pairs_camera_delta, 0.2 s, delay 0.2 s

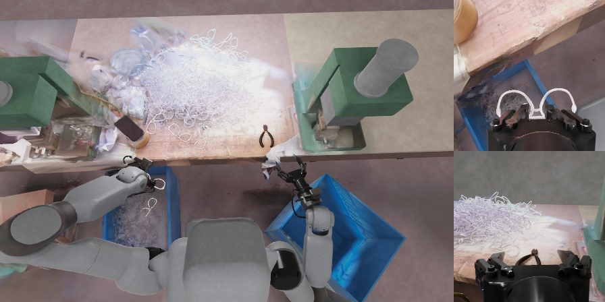R 261 31 1067, -32 -77 56, 95 -30 13, 88. L -366 145 1147, -7 14 99, 91 42 1, 23. Camera 1154, 0 -35 -94

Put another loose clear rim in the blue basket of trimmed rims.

L: position x=-18 y=+50 z=+40 rotation rx=-6.4 ry=-3.4 rz=+6.6 grip=-23
